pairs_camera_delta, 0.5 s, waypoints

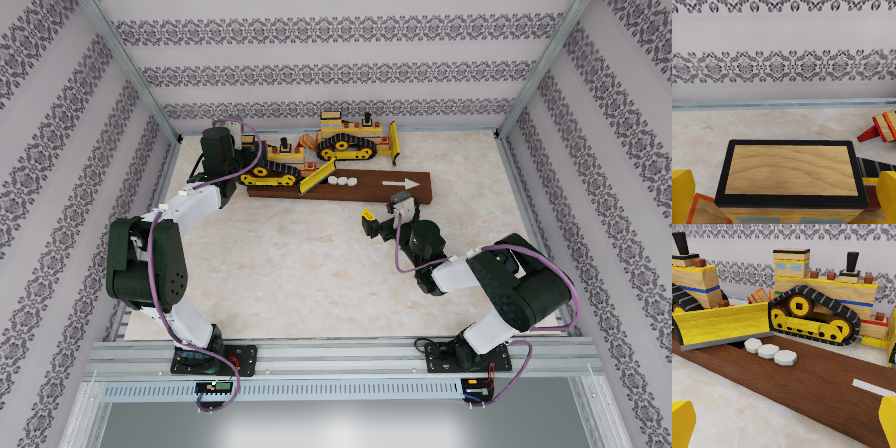R 124 -49 850, -45 -72 53, 89 -40 21, 93. L -257 -219 879, 1 -61 80, 100 1 -1, 92. Camera 848, -1 -49 -87

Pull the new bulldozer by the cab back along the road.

R: position x=+0 y=+0 z=+0 rotation rx=+0.0 ry=+0.0 rz=+0.1 grip=-1 | L: position x=+4 y=-14 z=+8 rotation rx=+1.3 ry=+1.5 rz=-0.1 grip=+1
